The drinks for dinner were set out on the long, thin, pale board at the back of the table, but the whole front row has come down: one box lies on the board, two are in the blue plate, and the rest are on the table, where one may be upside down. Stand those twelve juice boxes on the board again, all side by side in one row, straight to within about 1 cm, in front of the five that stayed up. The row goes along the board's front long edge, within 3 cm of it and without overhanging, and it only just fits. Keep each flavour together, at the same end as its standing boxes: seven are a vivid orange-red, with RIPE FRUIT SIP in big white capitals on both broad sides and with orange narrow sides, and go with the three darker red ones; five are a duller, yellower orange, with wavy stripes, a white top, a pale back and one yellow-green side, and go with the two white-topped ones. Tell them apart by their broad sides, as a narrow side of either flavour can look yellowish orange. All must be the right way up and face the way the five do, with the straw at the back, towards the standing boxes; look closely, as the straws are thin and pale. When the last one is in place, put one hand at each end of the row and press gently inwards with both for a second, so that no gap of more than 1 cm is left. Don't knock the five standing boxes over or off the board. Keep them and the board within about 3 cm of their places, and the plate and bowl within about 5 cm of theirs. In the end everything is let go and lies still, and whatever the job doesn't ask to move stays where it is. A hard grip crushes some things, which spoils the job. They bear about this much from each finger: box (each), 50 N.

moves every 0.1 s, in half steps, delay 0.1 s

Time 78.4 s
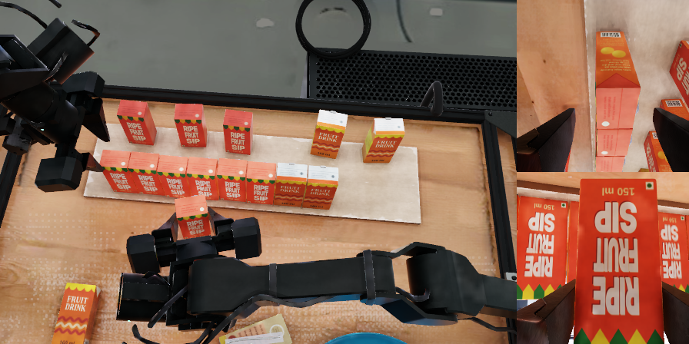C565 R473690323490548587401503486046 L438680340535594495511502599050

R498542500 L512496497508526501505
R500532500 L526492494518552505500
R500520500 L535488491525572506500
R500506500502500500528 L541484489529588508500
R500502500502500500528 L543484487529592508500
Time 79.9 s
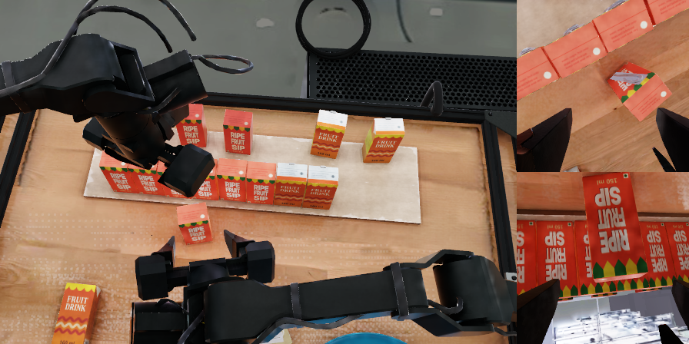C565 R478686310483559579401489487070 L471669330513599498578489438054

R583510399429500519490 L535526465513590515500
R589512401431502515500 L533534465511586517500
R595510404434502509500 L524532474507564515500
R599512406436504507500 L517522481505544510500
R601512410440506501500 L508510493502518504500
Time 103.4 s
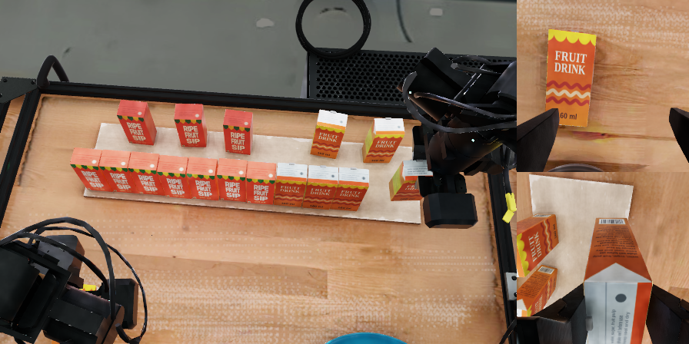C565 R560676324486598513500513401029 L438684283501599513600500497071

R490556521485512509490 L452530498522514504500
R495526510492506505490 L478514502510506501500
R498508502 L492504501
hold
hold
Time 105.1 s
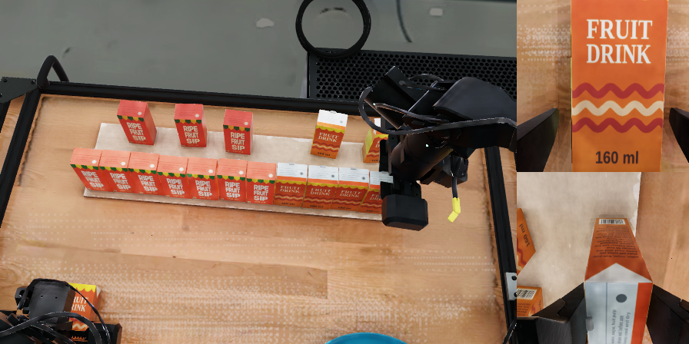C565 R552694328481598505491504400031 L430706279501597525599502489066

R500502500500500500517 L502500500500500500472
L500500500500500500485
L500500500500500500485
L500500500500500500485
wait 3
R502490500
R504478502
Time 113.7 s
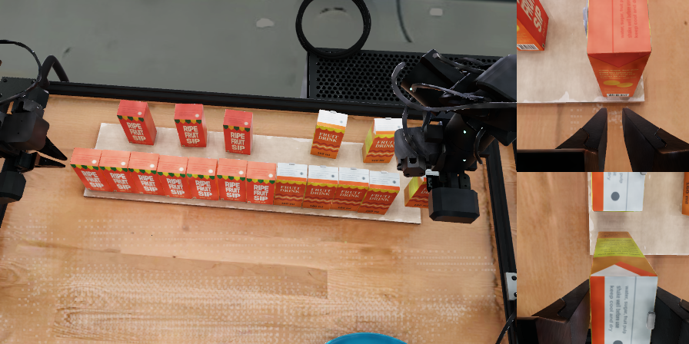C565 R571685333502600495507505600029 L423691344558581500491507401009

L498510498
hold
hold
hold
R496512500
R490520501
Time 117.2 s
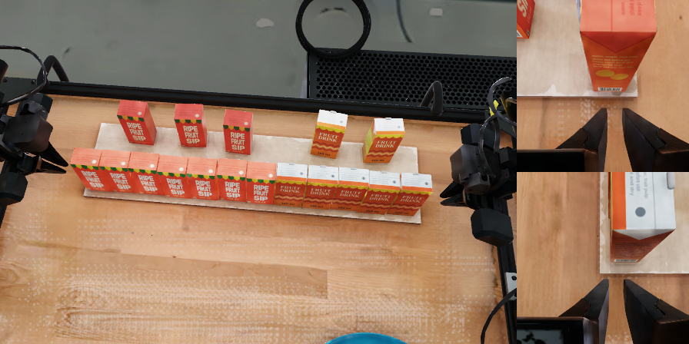C565 R576697331449586498506506600009 L423694343558582496491502400009

R501520510504500506500
R500506502
hold
hold
hold
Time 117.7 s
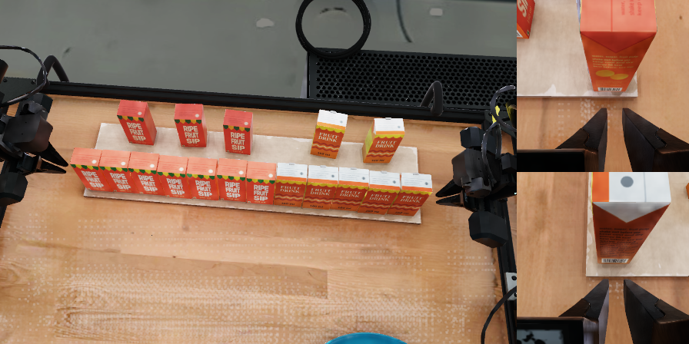C565 R576700332445583500505503600009 L423694343558582496491502400009

hold
R496508500 L506506500
R490514503 L512516499
R482524501 L520526496
R478528502 L522530496
R480522502 L520522496
R484512501 L516510497
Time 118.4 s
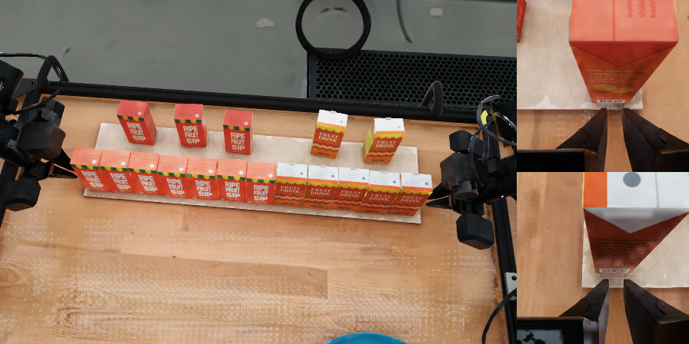C565 R572705333445583501505503600009 L427698343558582496490502400009

R486506501498500502500 L514504497
R488502501 L512502499
R490500501 L508502499
R494500500 L506500498
L504500500
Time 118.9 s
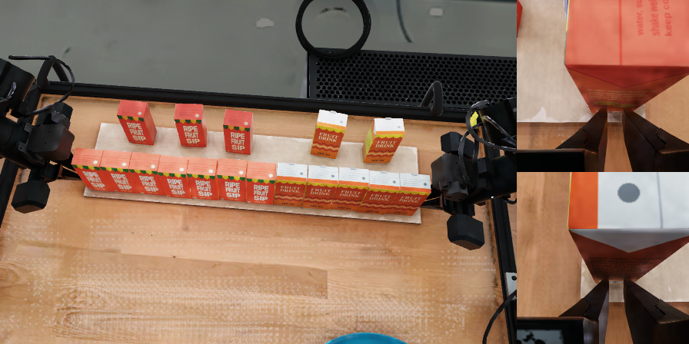C565 R570706333444583500506504600009 L429699343557582497491502400009

L502500500
hold
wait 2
R496500500
R492500501 L502500498
R492500499
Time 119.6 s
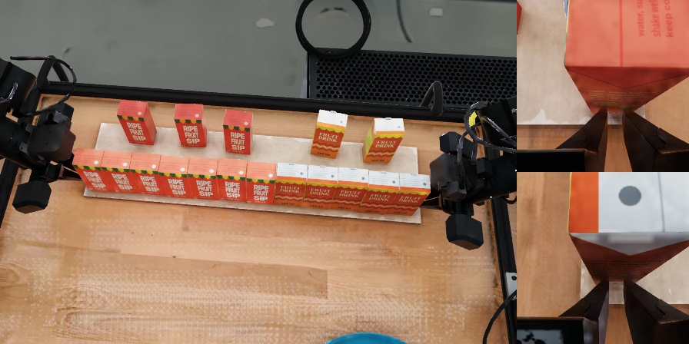C565 R569706333445583500506504600009 L430699343557582496491502400009

R492498501 L502500500
R494498502
R494500500
R494500500 L502500500
hold
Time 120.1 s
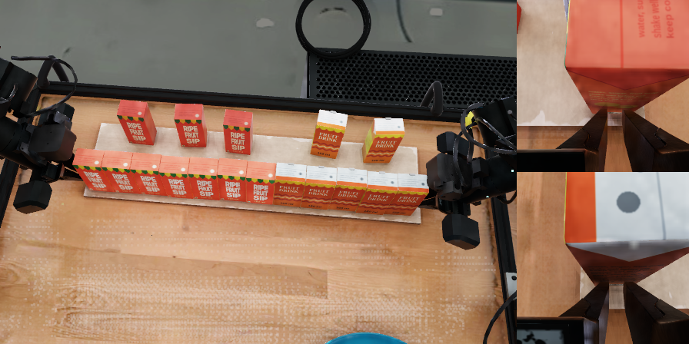C565 R568706333446584501506504600009 L430699343557582497491502400009

R498498498
L502500500
L502500500
hold
R496498500
R496500498
R496498500
R496498498 L502500500
R496498498
R496498498
R496498498
R496498500
R496498498
R496498500
R496498498
R496498500
R496498498
R500498500 L496500498
R506498498 L492498501
R514490499 L484490501
R522484496 L476484504
R528462498 L472462502
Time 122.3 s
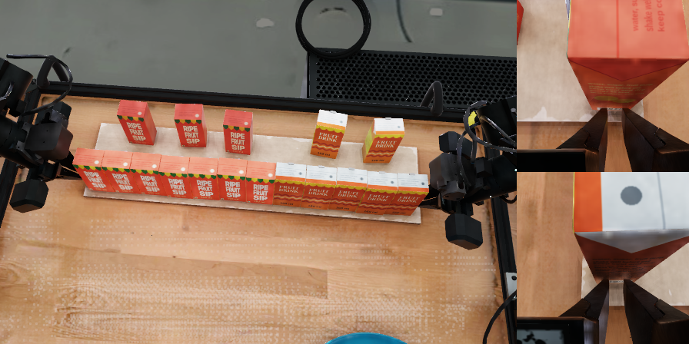C565 R570705333444583500506504600009 L428698343557582496491502400009

R530444498 L472442502500500502500
R533426508507502491540 L467428513511498509540
R539422511513504485540 L461424521519498515540
R550420526528508474528 L453424538532494524529
R561424535536512467509 L445426544540490529510
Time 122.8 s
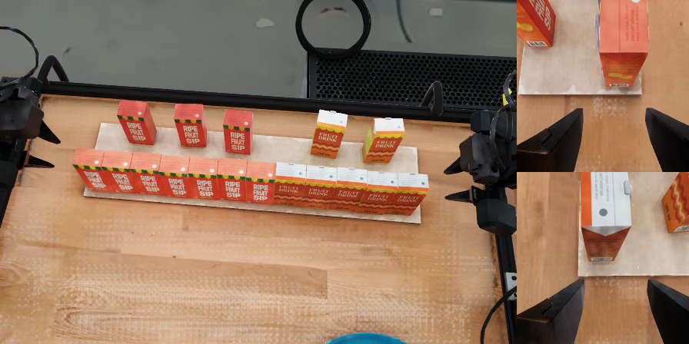C565 R578689336450586507507497600044 L421682346552585504491510401044

R548442530530510472500 L455444536536490525500
R536458519523508480500 L466460525525492518500
R517480507511504491500 L483482511513496509500
R506492502 L492494503504498504500
hold
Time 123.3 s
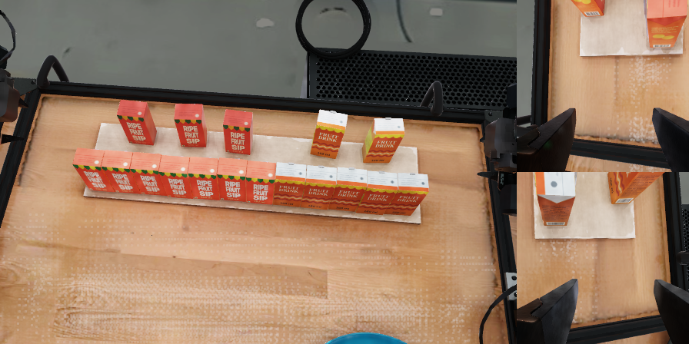C565 R588678342467591527511475596049 L413672352537589527494531405049

hold
hold
hold
hold
hold
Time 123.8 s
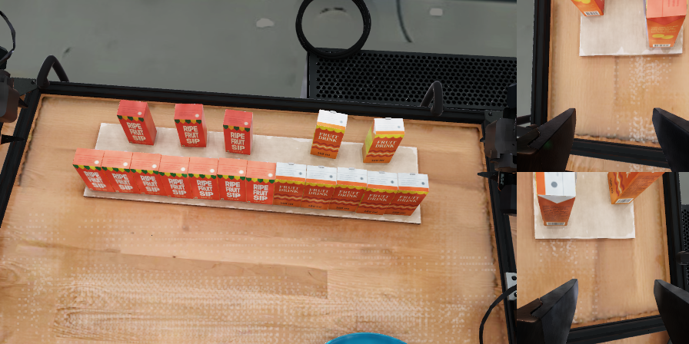C565 R588678342467590527511475596049 L413672352537589527494531405049

hold
hold
hold
hold
hold
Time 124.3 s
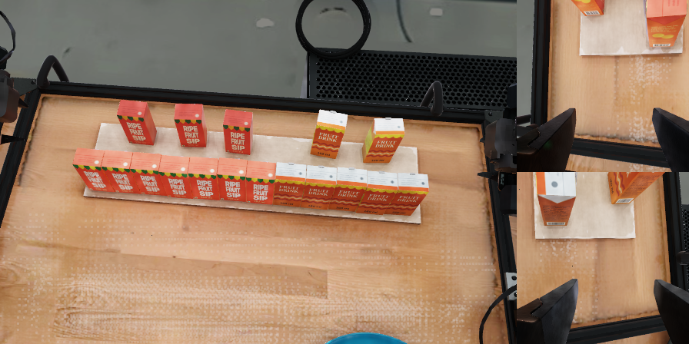C565 R588678342467590527511475596049 L413672352537589527494531405049

hold
hold
hold
hold
hold
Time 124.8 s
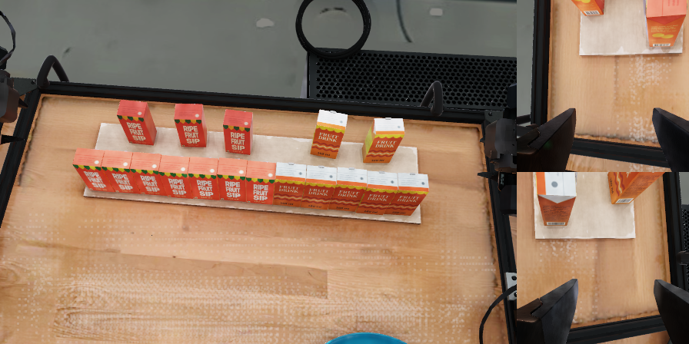C565 R588678342467590527511475596049 L413672352537589527494531405049

done
